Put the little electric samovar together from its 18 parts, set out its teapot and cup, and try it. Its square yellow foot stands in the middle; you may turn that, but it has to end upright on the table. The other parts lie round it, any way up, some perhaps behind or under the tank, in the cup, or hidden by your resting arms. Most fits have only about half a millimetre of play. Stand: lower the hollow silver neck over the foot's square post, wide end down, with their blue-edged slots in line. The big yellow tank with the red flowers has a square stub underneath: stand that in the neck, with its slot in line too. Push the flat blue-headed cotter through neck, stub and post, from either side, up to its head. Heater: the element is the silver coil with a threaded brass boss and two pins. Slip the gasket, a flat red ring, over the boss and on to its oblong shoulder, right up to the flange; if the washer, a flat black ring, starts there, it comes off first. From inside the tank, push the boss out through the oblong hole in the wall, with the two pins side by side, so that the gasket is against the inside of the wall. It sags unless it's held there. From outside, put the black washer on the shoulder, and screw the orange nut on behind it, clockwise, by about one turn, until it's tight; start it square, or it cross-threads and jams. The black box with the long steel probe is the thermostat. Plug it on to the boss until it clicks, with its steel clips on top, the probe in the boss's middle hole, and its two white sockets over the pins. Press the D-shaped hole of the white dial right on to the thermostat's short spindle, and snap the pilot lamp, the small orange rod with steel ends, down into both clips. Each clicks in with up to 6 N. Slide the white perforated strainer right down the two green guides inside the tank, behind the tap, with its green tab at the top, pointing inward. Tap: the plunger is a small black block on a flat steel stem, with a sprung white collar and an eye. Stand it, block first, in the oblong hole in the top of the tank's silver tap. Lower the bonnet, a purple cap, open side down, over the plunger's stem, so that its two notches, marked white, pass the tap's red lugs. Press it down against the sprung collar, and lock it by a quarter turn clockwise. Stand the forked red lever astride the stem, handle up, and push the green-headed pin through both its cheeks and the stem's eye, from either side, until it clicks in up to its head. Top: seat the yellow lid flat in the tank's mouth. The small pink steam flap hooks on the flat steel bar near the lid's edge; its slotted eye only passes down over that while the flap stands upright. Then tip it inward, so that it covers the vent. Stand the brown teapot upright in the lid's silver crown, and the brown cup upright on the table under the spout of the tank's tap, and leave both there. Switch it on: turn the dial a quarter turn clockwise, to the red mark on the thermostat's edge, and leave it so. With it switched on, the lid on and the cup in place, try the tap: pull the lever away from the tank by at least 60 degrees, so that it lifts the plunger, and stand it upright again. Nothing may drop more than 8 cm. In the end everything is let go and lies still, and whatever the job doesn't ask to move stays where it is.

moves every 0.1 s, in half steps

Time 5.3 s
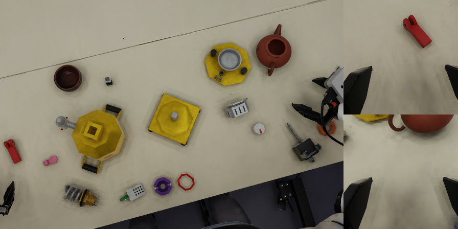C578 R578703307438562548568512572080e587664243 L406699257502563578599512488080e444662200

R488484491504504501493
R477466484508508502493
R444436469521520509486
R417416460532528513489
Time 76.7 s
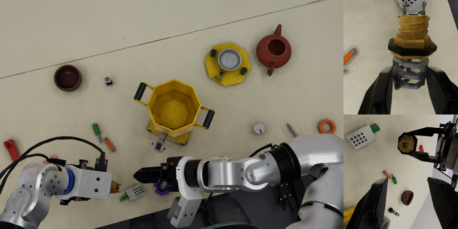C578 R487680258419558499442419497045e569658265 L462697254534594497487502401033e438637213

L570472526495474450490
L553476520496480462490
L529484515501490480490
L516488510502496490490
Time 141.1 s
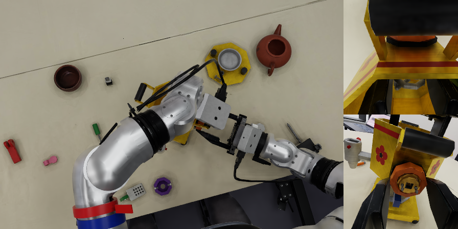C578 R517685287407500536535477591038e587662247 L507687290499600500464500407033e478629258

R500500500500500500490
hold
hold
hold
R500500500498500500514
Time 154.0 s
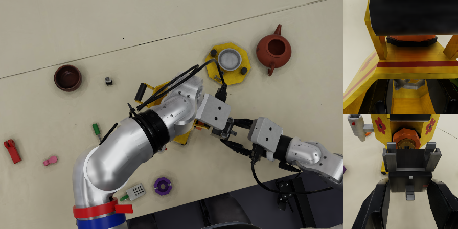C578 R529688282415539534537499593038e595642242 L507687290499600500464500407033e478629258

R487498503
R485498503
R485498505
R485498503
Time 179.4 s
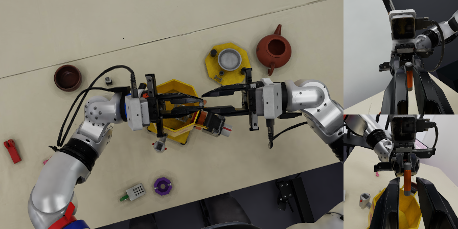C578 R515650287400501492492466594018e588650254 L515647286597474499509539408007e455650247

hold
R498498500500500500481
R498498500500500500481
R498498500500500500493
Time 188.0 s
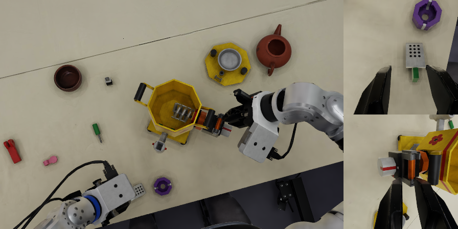C578 R529676285445584497421449534013e588642255 L478698251540588524548503412038e439630211

R534480520479542510500 L517496488469498546500
R536492529473560510507 L499500487481496529500
R537496535473566512507 L496498491491498512500
R537500537470572514511 L494498499
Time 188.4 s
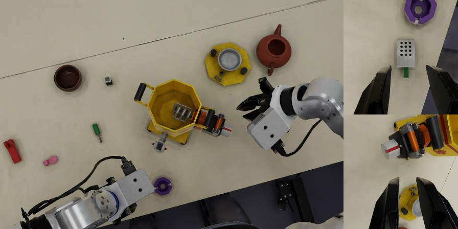C578 R536675289442582503437453562019e591638251 L480698248526596514548500412038e439633222

R539500538470572514508 L499496506
R541500538470572514511 L501496504
R541502538471572512507 L501496506
R543504538471574512510 L501498504
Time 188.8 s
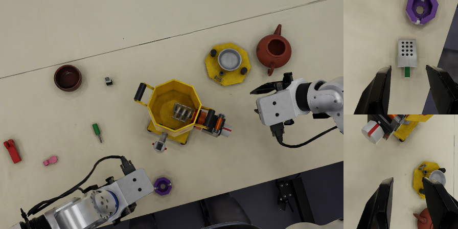C578 R544677295441579515478466591034e592635248 L479698249526596515549500413038e439633222

R544504539469574511507
R547506537469574511508
R548506540469574509505
R545504537469572509500
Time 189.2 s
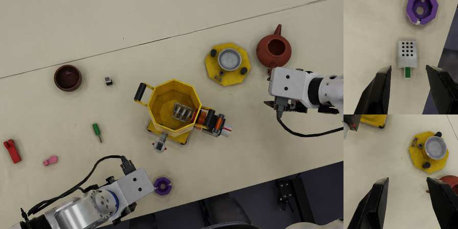C578 R551678302445580525521485597043e592635248 L480697249526596515548500413038e439633222

R545504537471572510500
R539504527476558507500
R530502521482542506500
R518498512491524504500
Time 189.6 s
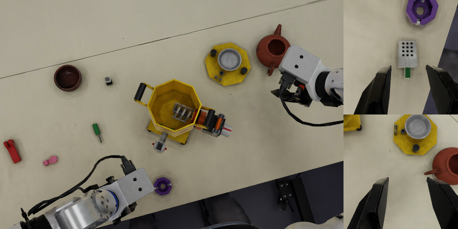C578 R556680306451582529549498587043e591637251 L480697249526595515548500412038e439633222

R509498506498512502500
R503494505
R501494504
R502494502
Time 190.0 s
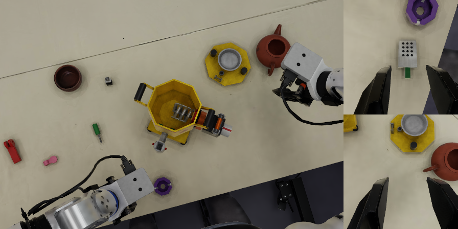C578 R558680306452582530553500585043e591637251 L480697249526595515548501412038e439633222

R501494504
R502494502
R502496502
R500496502
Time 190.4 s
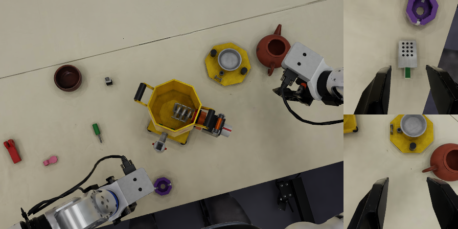C578 R557680306452582531553499585043e591637251 L480697249526595515548500412038e439633222

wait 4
L502508500
L504518501
L505530503
L503532505500500502500
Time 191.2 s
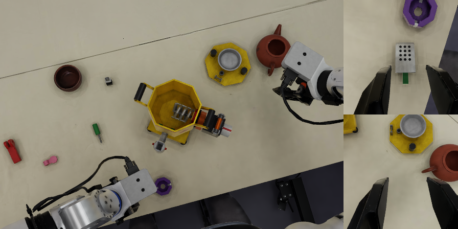C578 R557679306452582531553499585043e591637251 L481701249526596514547500412038e439635224

L503530505
L499518504
L499516504
L499516504
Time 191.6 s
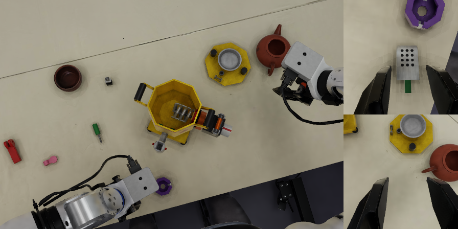C578 R557679306452582531553499585043e591637251 L482704249526596513547500412038e440637226

L502518502
L502516502
L502516502
L502516502
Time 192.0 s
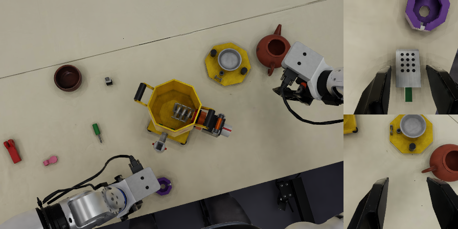C578 R557679306452582531553499585043e591637251 L482707250526596513547500412038e440639227

L500510502
L500506502
L500502502502500500463
L498502500502500500463
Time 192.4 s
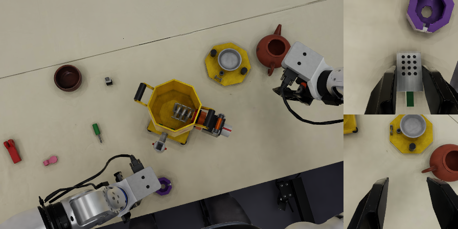C578 R557679306452582531553499585043e591637251 L482708250525596514547500412025e440640228

L498502500500500500476
L498502498500500500476
L498502498500500502476
hold
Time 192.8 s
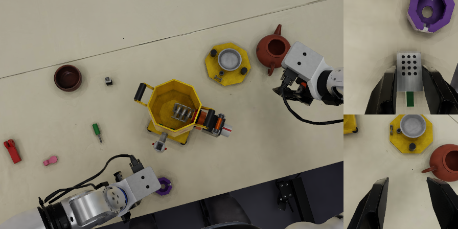C578 R557679306452582531553499585043e591637251 L482708250526596514547501412025e440640228

hold
hold
hold
R486496491501488504495 L498492498
R470492481501478506495 L498482498
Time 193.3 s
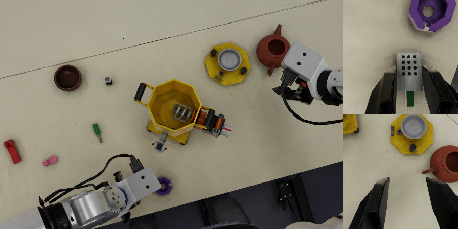C578 R556679306450581530551500586040e591637251 L482707250524596515547501412025e440639227

R435482463501456515492 L502462498503502495490
R414474447502440519494 L506448501509504488490
R397468440503430521491 L510446502522516474490
R392468434505426522494 L513450507537528463490
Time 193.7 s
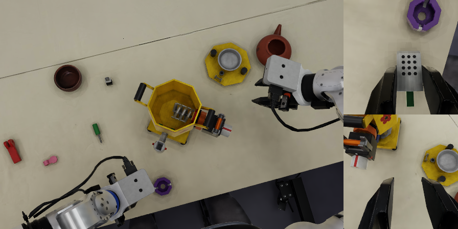C578 R540674297433573510518503598030e590638253 L481700250533592521546504411025e439634219

R392470432505424522492 L514454509549544458490
R395472431503424521494 L521454509551558458490
R397474431503424521491 L519456508550566462490
R401476432503424521494 L516458504548568468490
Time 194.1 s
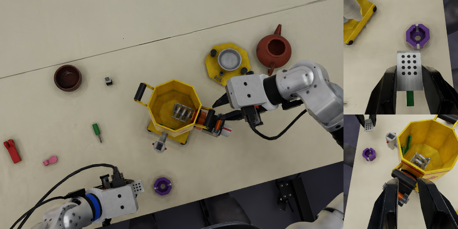C578 R520667285424561477470499596019e583642260 L483693252561573530520523405025e439630208

R402476435504426519500 L508460500544570477490
R404476437504428519500 L507462497541572483490
R406478437504430517500 L502462500539574492490
R411480443504432517500 L500462502539574499490
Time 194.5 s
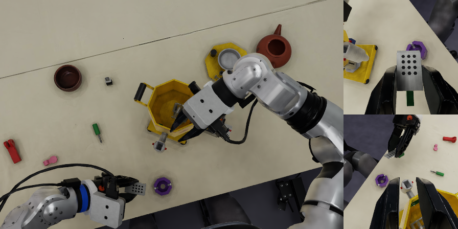C578 R501661273434551445432490573018e568646270 L484687252578561514481545413025e438633213

R430486455503446513500 L497464503537574507490
R451494470502462509500 L495466503537572510490
R479500485502480502500 L495466505535570516490
R492502492502490500500e491480504 L493468505534568522490
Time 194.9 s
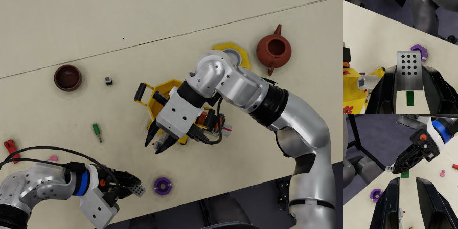C578 R493659269444548433419484557018e556647273 L484681252575566491442557442025e439635221

R500504498e503476503 L495470505535568526490e507504541
R499502494 L495470505534566530490e511500540
R498504491 L496466509534562532490
R497500493 L497464512533562536490
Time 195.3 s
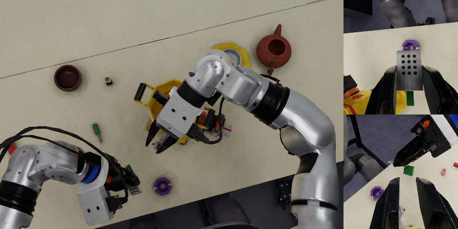C578 R493659269444549433419485556018e557644273 L483677254552583479414549484025e441634229

R499500496 L499468506530560540490
L499470504529558542490
Re504480501 L498472502529556546490
Re504478501 L500474502528554547490
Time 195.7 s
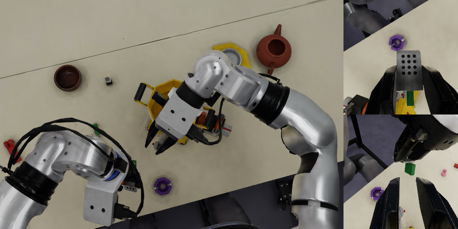C578 R493659268445549432418484555018e557643274 L483672255518597483406522526025e445628236

L498474502526550549490e538440529
L497476503525546551490e543434526
L493484503521534544490
L494492499513522532490
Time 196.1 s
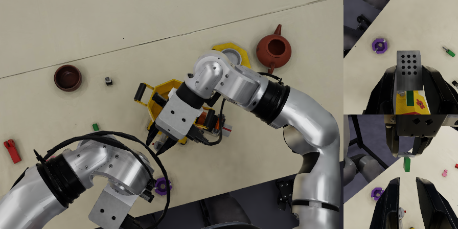C578 R493659268445549432418485555018e557642274 L483667255487599497416490553025e452618240

L496494501507510516490
Re502486500 L500496502503504507490
Re502486500
L502496502
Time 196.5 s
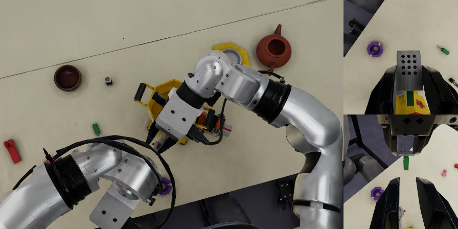C578 R493659268445549432418484555018e557640274 L482667255482598499418485556025e453617241

L502496502
L502496502
L502496502
hold
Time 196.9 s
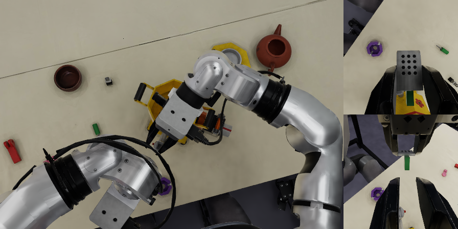C578 R493659268445549432418485555018e557640274 L482667256482598500418485555025e453617241

hold
hold
hold
hold
R493502494
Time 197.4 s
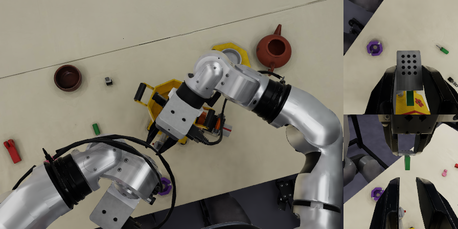C578 R493659268445549432418485555018e557640274 L482667256482598500418485555025e453617241

R487508487
R481514477
R480516473
R483518476501498496500
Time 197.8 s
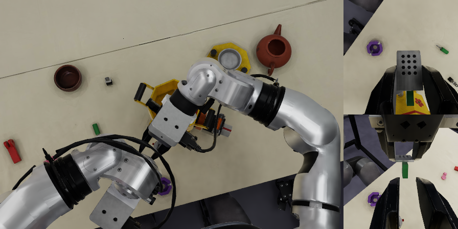C578 R489660265444548432419484556018e556641274 L482667256482598500418485555025e453617241

R491514486
R492514488
R491512488
R491514486
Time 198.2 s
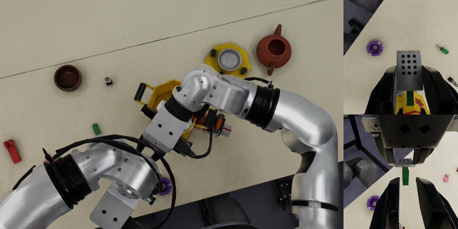C578 R488662263445548432418485556018e555641274 L482667256482598500418485555025e453617241

R492514488
R492514488e496494501
R491514486e496496501
R494510488
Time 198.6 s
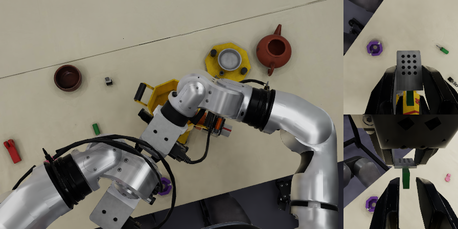C578 R486664261445550433418485556018e555640274 L482667256482598500418485555025e453617241

R498504491
R499502494
R499502494500498500481
R501502496500498500481
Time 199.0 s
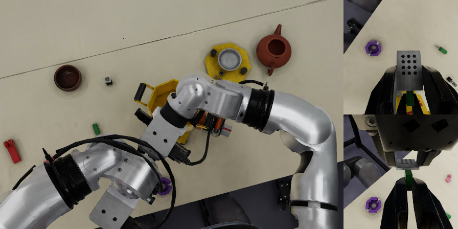C578 R486664261445550433418485555006e555640274 L482667256481598500418484555025e453617241

R499502496500500500494
R501502496500500500494
R500502498500500500494
R500500498
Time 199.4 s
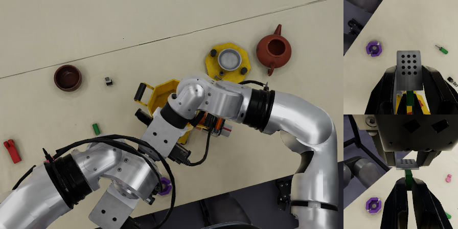C578 R486664261445550433418485556006e555640274 L482667256481598500418485556025e453617241

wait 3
L502500500502498500514
L502500500502498500510
L500500500502500500507
hold
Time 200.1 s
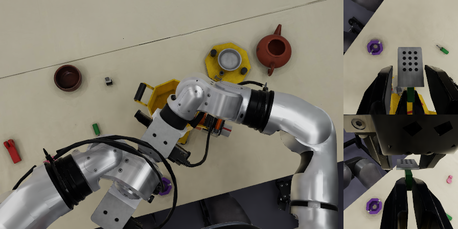C578 R486664260446550433418485555007e555641274 L483667256482598500417485554035e453617241

hold
hold
R504494509502500498494 L500492500
R509490516505500497494 L502482500
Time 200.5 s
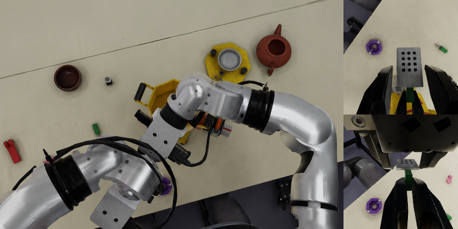C578 R486664261446550433418485555007e555640274 L483666256482598502418484555035e453616240

R520478531517498488494 L507464495497498497500
R527468545527496480494 L510452492493494494500
R534468559542492469494 L511452478485478484500
R538476566550492460494 L511456468477464474500
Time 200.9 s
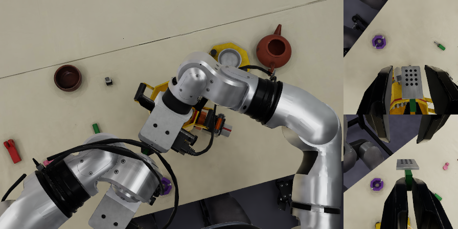C578 R490658267453564439414485549006e553632274 L484658255485599500416487552035e455610237

R539490571555494455494 L510466463469450464500
R541502573556494453494 L512474464465444457500
R543514573555494455494 L511482470463438455500
R543524571553494457494 L510486476465438455500e474506459
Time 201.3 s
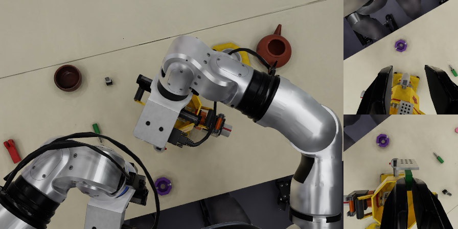C578 R496656279479592468408492539007e547620271 L485653248516597481403519518035e450610229

R538530558541496464494 L510490484465438455500e476510460
R529526546533498473494 L507494487463438455500
R520514529520500486494 L506498491464438453500
R511506517510500492494e494480490 L507498495463438455500
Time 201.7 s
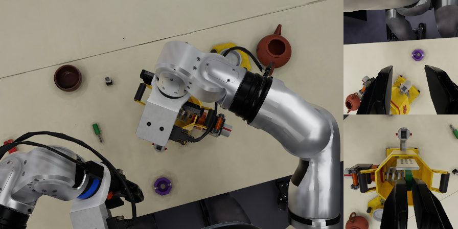C578 R500660285492598483407499536007e545618270 L486652246546586476411542481035e445613221

R506502510e492478490 L507502497465440455505
R505500507 L506504501465440455505
R505504507 L505508505465440455500
R503500507 L505510507465442455500
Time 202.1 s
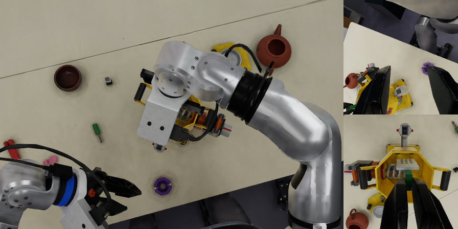C578 R501660286494599485406500535007e544616269 L486653246575565485440556443039e441620213

R503500505 L504512511465442455500
R503500503 L503514515466442453500
Re494484490 L500518518466442453500
Re492482488 L499520520466442453500
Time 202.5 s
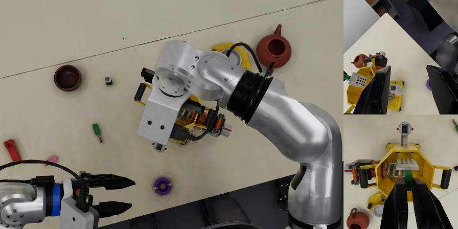C578 R501660286494599486406500535007e544615268 L485656249592537510488551415039e440626205

L497524524468440454505
R502504500 L496528528467440456505
L493532529469442456500
L494536534469442454500
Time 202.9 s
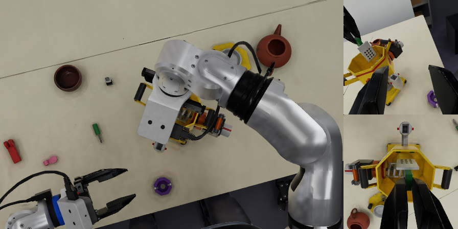C578 R501660286494599485407500536007e543613268 L484662255590517540534530411043e440628205

L493540541471444454500
L487540548475444457500
Re492486490 L484534544481454467500e493544531
Re492486490 L484526535487464475500e494542509
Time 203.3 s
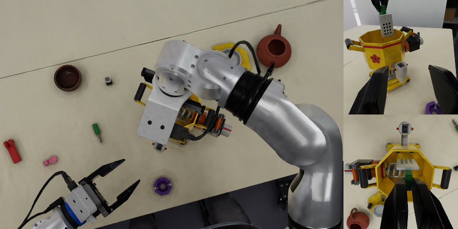C578 R501660286494599486406500535007e543613267 L483671261577507563563503423043e438633215

L489504530499478487500
L500492518505492495500
L499498504
hold
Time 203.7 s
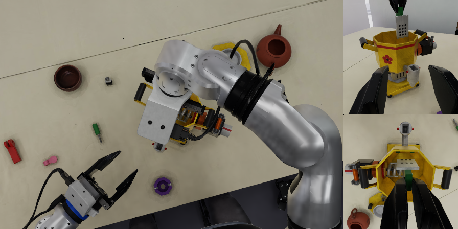C578 R501660286494599485407500536007e542612267 L482671264572503569569502428043e438635215

L503502495
L501504494
L501504494
L501502496
